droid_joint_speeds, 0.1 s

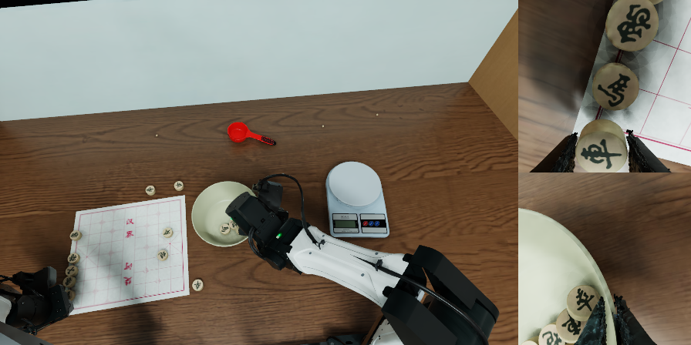R joints 46 92 50 -12 24 50, 322 -28 100, 66 8 -74, -14 -96 -24, 8. L joints 55 89 44 -39 7 35, 158 450 34, 15 3 -99, 35 -94 2, 25. Camera 23 -15 813, 50 -3 -87, -10 -99 -2

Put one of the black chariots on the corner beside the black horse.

[0.00, 0.00, 0.00, 0.00, 0.00, 0.00, 1.00, 0.00, 0.13, -0.01, 0.05, 0.00, -0.01, 0.75]
